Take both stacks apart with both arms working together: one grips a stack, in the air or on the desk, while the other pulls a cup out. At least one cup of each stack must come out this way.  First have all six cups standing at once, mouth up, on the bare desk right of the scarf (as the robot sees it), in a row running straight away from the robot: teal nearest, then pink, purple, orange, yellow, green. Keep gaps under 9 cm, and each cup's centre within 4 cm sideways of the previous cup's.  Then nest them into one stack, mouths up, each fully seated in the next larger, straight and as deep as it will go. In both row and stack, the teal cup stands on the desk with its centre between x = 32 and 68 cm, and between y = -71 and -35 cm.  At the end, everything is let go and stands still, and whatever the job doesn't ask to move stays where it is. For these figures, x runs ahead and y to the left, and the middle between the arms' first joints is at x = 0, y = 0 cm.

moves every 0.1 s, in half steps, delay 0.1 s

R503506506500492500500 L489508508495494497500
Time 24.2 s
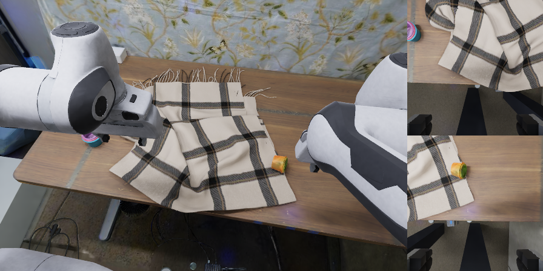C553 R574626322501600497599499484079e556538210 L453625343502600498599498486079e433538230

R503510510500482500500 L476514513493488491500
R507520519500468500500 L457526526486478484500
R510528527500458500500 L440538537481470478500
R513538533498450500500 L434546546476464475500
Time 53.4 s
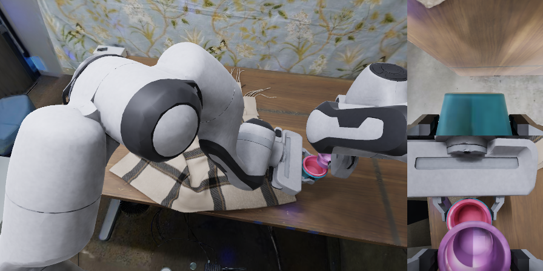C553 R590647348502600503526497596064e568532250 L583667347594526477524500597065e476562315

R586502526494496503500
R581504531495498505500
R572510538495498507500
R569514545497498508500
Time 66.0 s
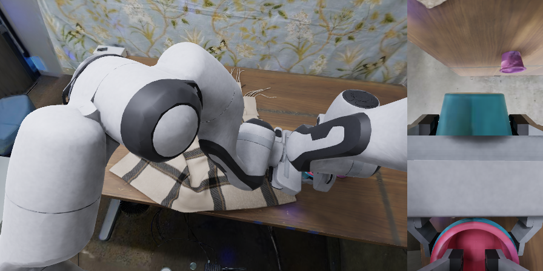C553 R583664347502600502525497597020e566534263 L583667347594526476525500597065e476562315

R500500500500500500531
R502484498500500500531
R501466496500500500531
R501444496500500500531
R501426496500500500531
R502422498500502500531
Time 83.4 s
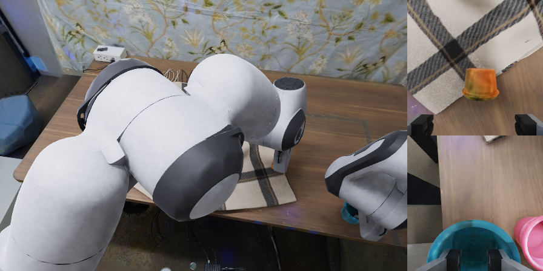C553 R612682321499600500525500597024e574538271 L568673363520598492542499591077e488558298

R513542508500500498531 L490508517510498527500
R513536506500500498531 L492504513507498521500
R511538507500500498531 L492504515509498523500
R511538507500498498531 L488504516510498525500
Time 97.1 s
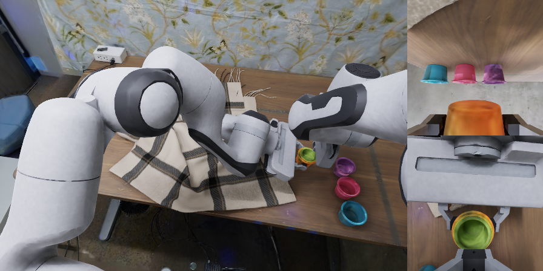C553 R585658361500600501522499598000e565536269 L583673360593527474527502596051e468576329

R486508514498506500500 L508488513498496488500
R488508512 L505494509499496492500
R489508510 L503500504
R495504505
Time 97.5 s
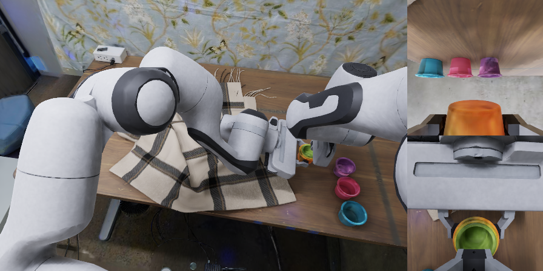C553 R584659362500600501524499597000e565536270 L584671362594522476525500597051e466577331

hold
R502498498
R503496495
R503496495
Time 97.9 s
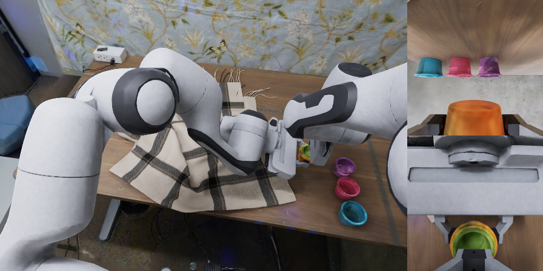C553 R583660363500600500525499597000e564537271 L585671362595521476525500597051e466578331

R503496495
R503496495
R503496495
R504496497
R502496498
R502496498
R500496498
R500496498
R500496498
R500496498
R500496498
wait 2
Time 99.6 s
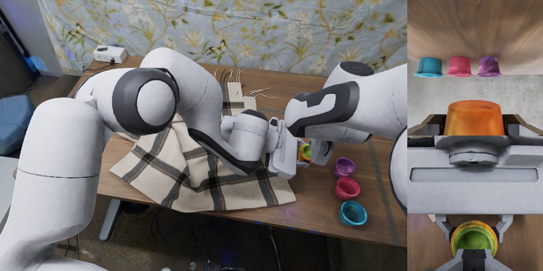C553 R583659363500600500525500597000e565537271 L585671362595521476525500597051e466578331

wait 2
R502514498502498502490
R504522497505498503500
R504528499505498505500
R505528503506500503500
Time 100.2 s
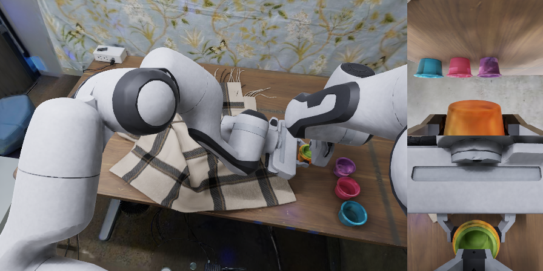C553 R583660362499600501525500597000e565537271 L585671362595522476525500597051e466578331

R505530505
R503532510
R501536510
R502538512
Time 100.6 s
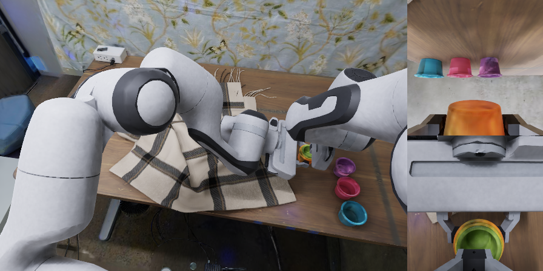C553 R584661361498600502526499597000e565537271 L585671361594522476525500597051e466578331

R504536514
R504530514
R504524514
R504518514
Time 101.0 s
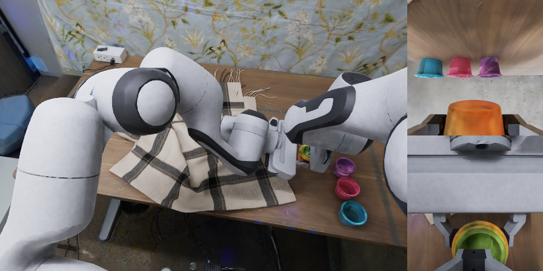C553 R584664361498600502526499597000e565538273 L585671361594522476525500597051e466577331

R504516514
R504514512
R501512510
R501506510
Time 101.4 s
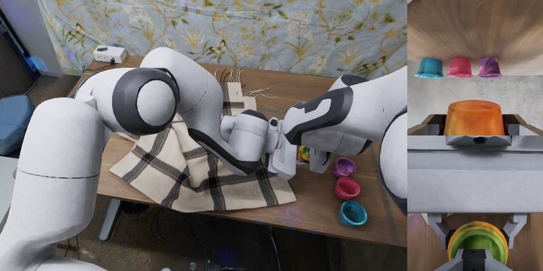C553 R584666362498600503525497597000e565538275 L585671361594522476525500597051e466577331

R501502508
R501498506
hold
hold
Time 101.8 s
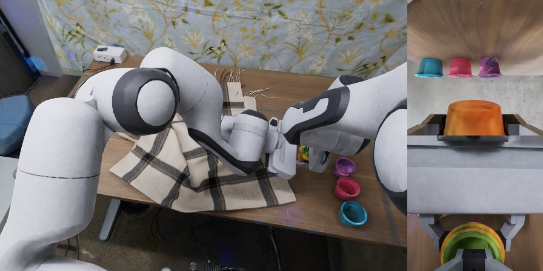C553 R584667363498600503525497597000e564539276 L585671361594522476525500597051e466577331

hold
R499498496
R499498496
R499498496
R499498496
R499498496
R499498496
R499498496
R499498496
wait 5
R500498498500498502536
R500498498500498502536
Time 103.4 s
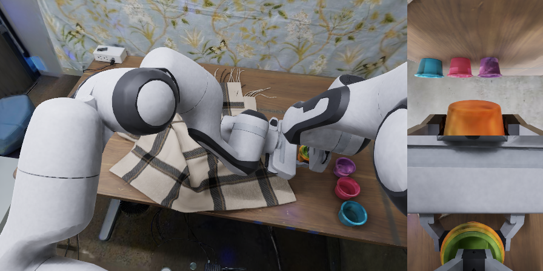C553 R584667363498600503525498597003e564539276 L585671361594522476525500597051e466577331

R500498498500500500531
R500498498500500500530
R500498500500500500530
R499472496500500500530
R501448492500500500530
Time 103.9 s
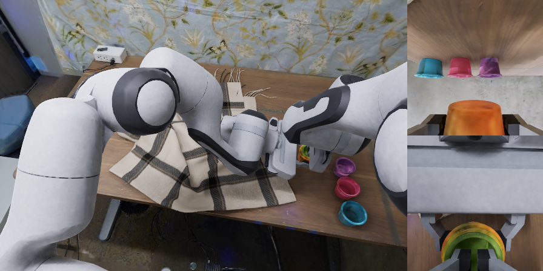C553 R584666363498600503524498597006e565539275 L585671362594522476525500597051e466577331

R501426492500500500530
R503412492502500498530
R505432491499500496530
R505460493499500494530
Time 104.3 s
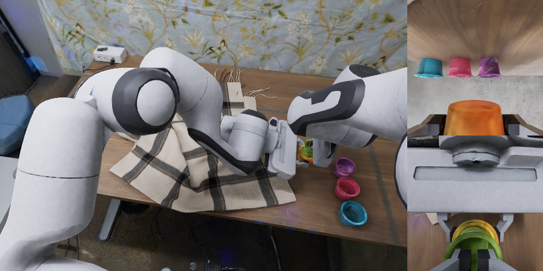C553 R583657362495600503524498597006e565536269 L584671362594522476525500597051e466577331

R507486495499502492530
R507504495497502492530
R507510495497502492530
R508510497497502492530
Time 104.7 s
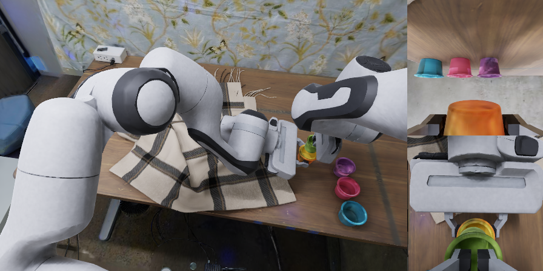C553 R583653362495600504524497597006e566535265 L584671362594522476525500597051e466577331

R506506499499502494530
R504504501499502496530
R501504504500502498530
R499504504500500498530
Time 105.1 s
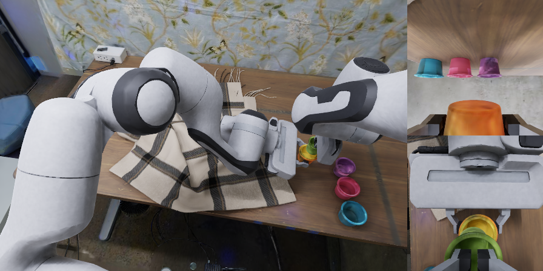C553 R584653361497600503525498597006e566535265 L584671362594522476525500597051e466577331

R499504504500500498530
R497504505502500500530
R499504504502500500530
R501504504500500500530
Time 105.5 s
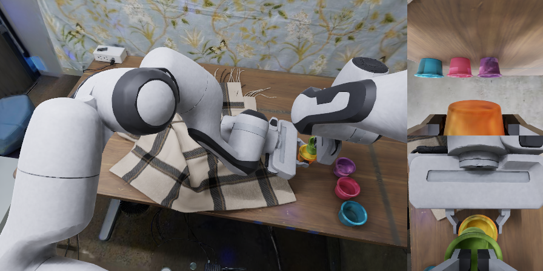C553 R584653361498600503525498597006e566535265 L585671362595522476525500597051e466577331

R501504504500500500530
R500502502500500500530
R501500504500500500530
R501498504500500500530
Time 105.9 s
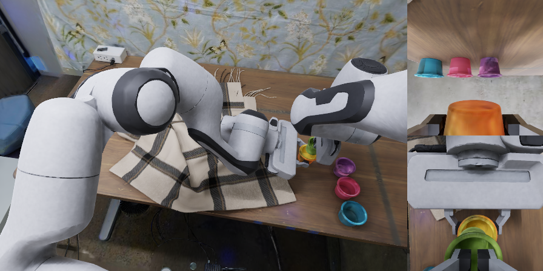C553 R584654361498600503525498597006e566535266 L585671362595522476525500597051e466577331

R500498502500500500530
R500498502500500500530
R500498502500500500530
R500498502500500500530
R500498502500500500530
R500498502500500500530
R500500502500500500530
R500500500500500500530
R500500500500500500530
R500500500500500500530
R512500511500500500530
R523500521500500500530
R542498539498500500530
R557500551498500500530
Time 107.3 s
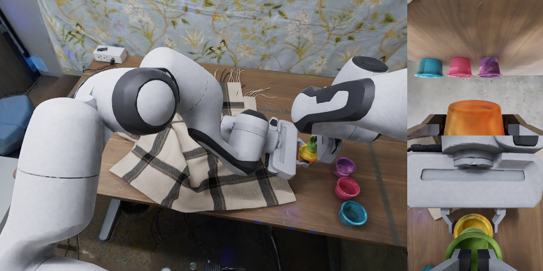C553 R586653363498600504525497597006e566535267 L585671362595522476525500597051e466577331

R567500559496498501530
R574502565496496503530
R574502567497496505530
R572502567497496505530
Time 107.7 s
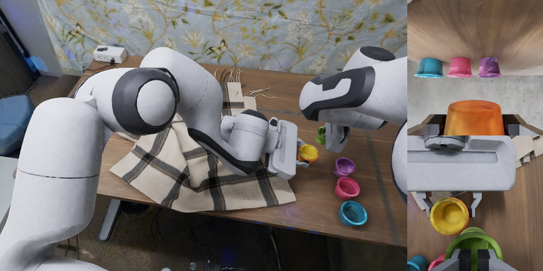C553 R595653371501600503526497597006e567538274 L585671362595522476525500597051e466577331

R568504569497498506530
R564504570499498506530
R561508574499498508530
R559512575499496508530
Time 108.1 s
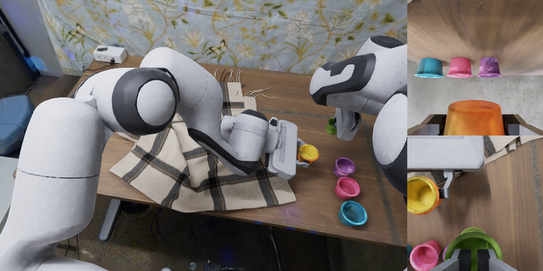C553 R605653380502600502526497597006e568543283 L585671362595522476525500597051e466577331

R555518579499496508530
R552522582499496508530
R546526584499498508530
R542528587499498508530
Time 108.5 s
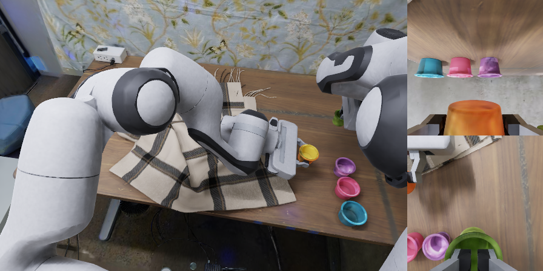C553 R614655390503600501526498597006e571549292 L585671362595522476525500597051e466577331

R542530587499496510530
R543530589501496510530
R545528589501496510530
R547526588501496510530
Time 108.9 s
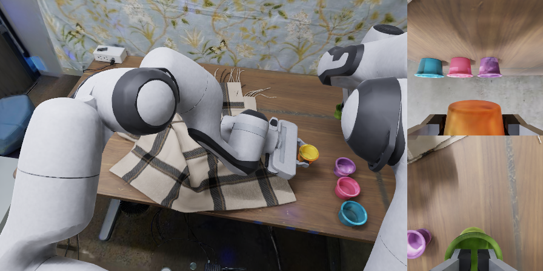C553 R620659401504600500526499597006e574559302 L585671362595522476525500597051e466577331

R545528589502496512530
R545530589502496512530
R539544579504498512530
R534558568504498512530
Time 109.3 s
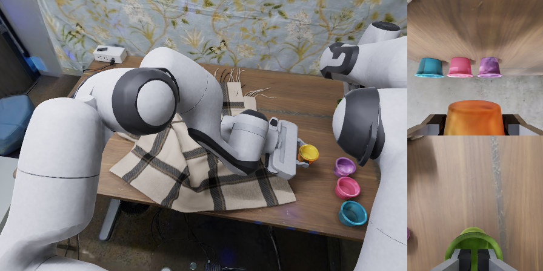C553 R626664412505600499526500597006e578571310 L585671362595522476525500597051e466577331

R521574550504498512530
R511580533504496512530
R505556522504498512530
R502546516506498511530
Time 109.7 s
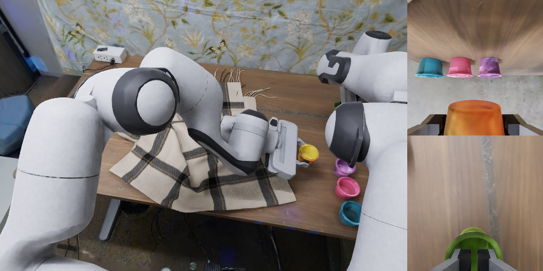C553 R629676417504600497525502597006e582583315 L585671362595522476525500597051e466577331

R504534516508498511530
R504532514510498511530
R504522514510500511530
R504522512508500511530
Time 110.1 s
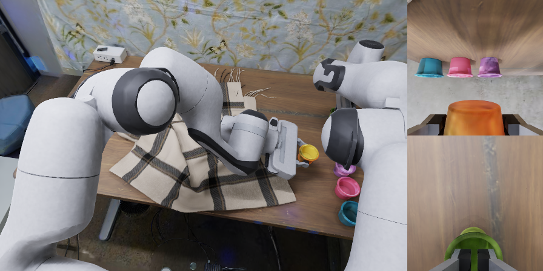C553 R629684418504600497525502597006e582589317 L585671362595522476525500597051e466577331

R504516512508500511530
R504514514508500511530
R504512514508500511530
R504510514508500511530
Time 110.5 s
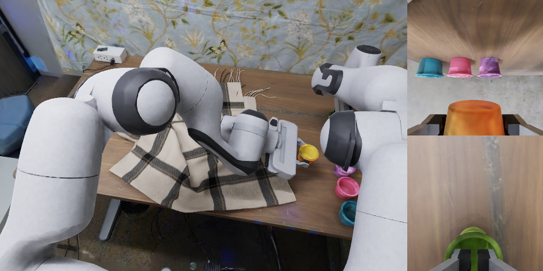C553 R629688418504600497525502597006e583591318 L585671362595522476525500597051e466577331

R504510514509500509530
R504510512509500509530
R504508512507500509530
R503502510508500511530
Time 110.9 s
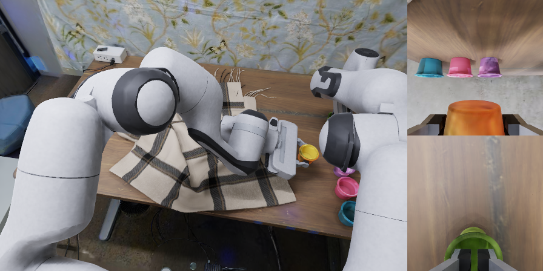C553 R629690418504600497525502597006e583593318 L585671362595522476525500597051e466577331

R504498512508500511530
R503496510508500511530
R503496510508500511530
R503496510508500511530
R503496510508500511530
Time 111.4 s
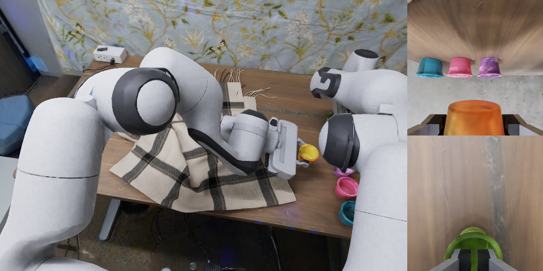C553 R629691418504600497525502597006e584593318 L585671362595522476525500597051e466577331

R503496510507498509530
R505496505505498505530
R501496504502498502530
R498498502500498500530
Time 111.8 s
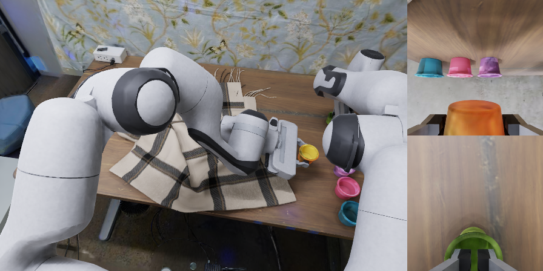C553 R630691419500600500525500597006e585594318 L585671362595522476525500597051e466577331

R494498503500500500530
R494500501500500500530
R498500498498500498530
R500500498498500498530
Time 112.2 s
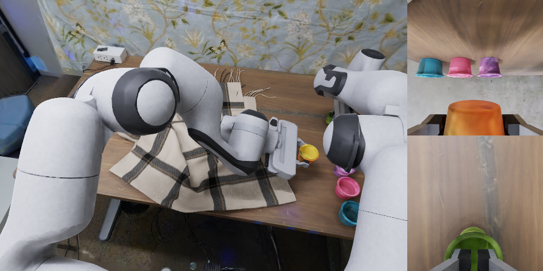C553 R630690420499600501525499597006e585594318 L585671362595522476525500597051e466577331

R500500498498500498530
R500500498498500498494
R500500498498500498494
hold
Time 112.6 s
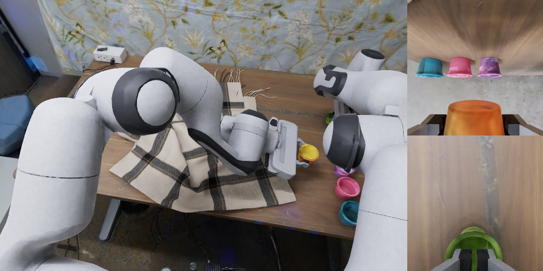C553 R630690420499600501525499597002e585594318 L585671362595522476525500597051e466577331

hold
hold
R500500500500500500500
hold
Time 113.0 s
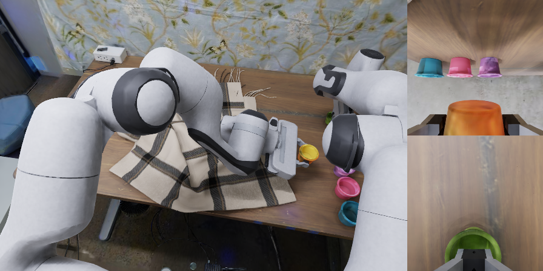C553 R630690420499600500524500597000e585594318 L585671362595522476525500597051e466577331

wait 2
R500474500
R500450500
R490412485
R478380469
R462382447
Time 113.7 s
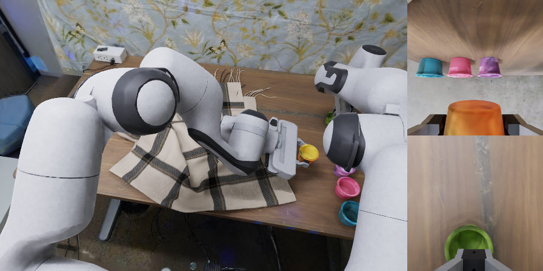C553 R630685421500600502524498597000e585591317 L585671362595522476525500597051e466577331

R449398424
R441420409
R438438402
R438448400
